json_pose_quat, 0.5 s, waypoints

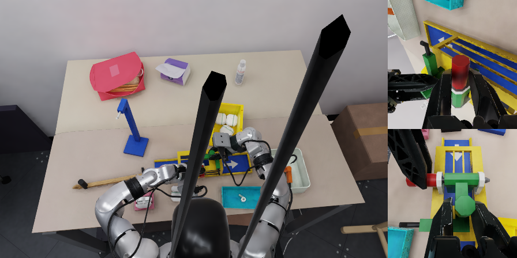R 348 -62 112, -3 71 -70, 100 5 0, 18. L 291 -27 95, 26 -67 -70, -1 72 -69, 18. Camera -49 21 1004, 49 -3 -87, -5 -100 1
{"right": {"position": [0.348, -0.062, 0.112], "rotation": [0.279, -0.635, -0.669, -0.268], "gripper": 0.018}, "left": {"position": [0.291, -0.027, 0.095], "rotation": [0.117, -0.055, 0.920, -0.370], "gripper": 0.018}}

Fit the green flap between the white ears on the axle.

{"right": {"position": [0.347, -0.062, 0.112], "gripper": 0.036}, "left": {"position": [0.292, -0.029, 0.096], "rotation": [0.119, -0.055, 0.918, -0.374], "gripper": 0.031}}
